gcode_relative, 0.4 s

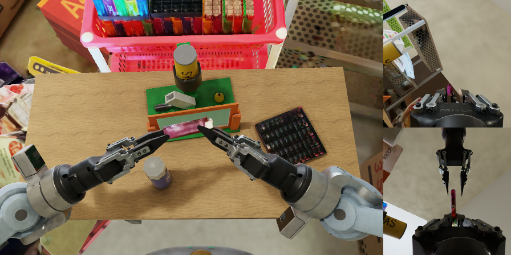R 335 -23 808, 43 84 34, -62 0 79, 9. L 325 40 806, 36 -89 27, -62 -1 78, 29. Camera 136 -29 1364, 34 4 -94, -1 -100 -4

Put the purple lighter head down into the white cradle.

T1 G91 G1 X0.4 Y-0.1 Z0.7 A0.0 B0.0 C0.0 S0.0
T2 G91 G1 X0.8 Y-2.3 Z1.0 A0.0 B0.0 C0.0 S30.5
